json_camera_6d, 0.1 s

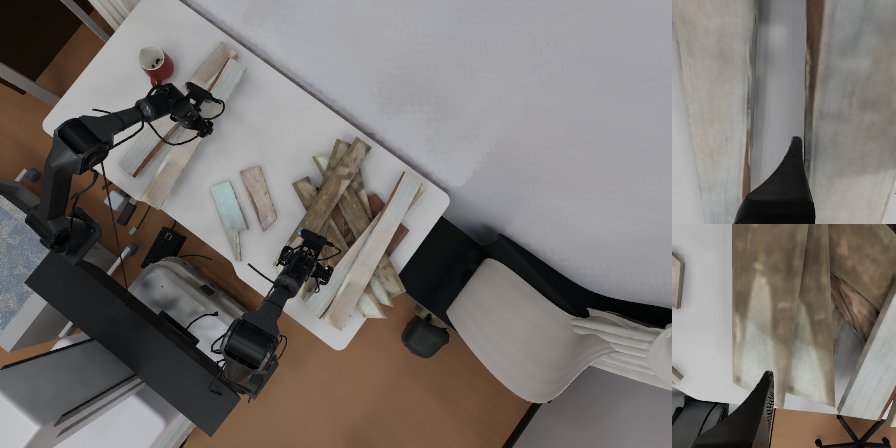R -80 116 1297, 1 9 100, 91 42 -5, 99. L -421 -295 1388, -1 10 99, 86 50 -4, 65. Camera 1443, 0 -8 -100
{"right": {"position": [-0.080, 0.116, 1.297], "rotation": [0.424, -0.902, 0.080, 0.906, 0.421, -0.049], "gripper": 0.099}, "left": {"position": [-0.421, -0.295, 1.388], "rotation": [0.505, -0.858, 0.095, 0.863, 0.503, -0.042], "gripper": 0.065}}

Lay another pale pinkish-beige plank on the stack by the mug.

{"right": {"position": [-0.013, 0.146, 1.306], "rotation": [0.447, -0.891, 0.080, 0.894, 0.445, -0.051], "gripper": 0.099}, "left": {"position": [-0.465, -0.351, 1.409], "rotation": [0.577, -0.812, 0.090, 0.816, 0.577, -0.032], "gripper": 0.025}}
